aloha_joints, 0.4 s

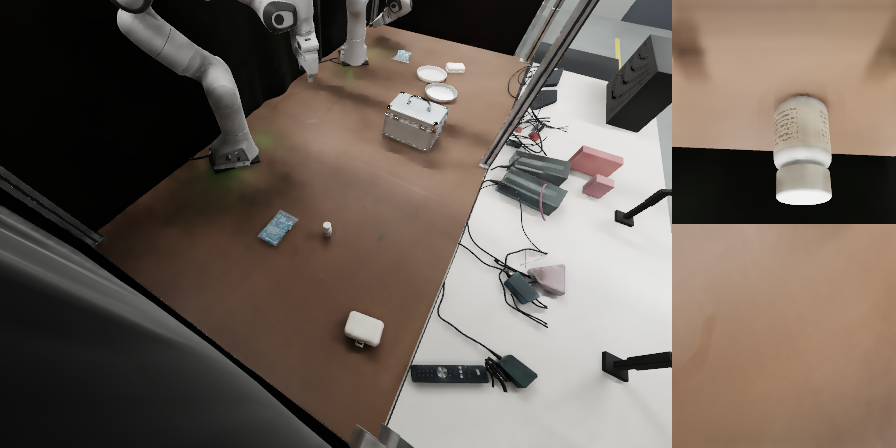R joints 0 -39 -1 -158 0 120 44, 196 -262 316, 0 2 -100, 82 -58 -1, 78. L joints 65 32 59 -149 38 136 80, -64 903 98, -84 -9 -53, 11 -99 0, 78. Camera 865 -1144 872, -28 48 -83, 85 52 2
[1.141, 0.563, 1.037, -2.601, 0.671, 2.375, 1.397, 1.00, -0.001, -0.678, -0.009, -2.756, 0.004, 2.100, 0.772, 1.00]

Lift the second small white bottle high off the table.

[1.164, 0.587, 1.046, -2.609, 0.692, 2.418, 1.395, 1.00, -0.001, -0.678, -0.009, -2.756, 0.004, 2.100, 0.772, 1.00]
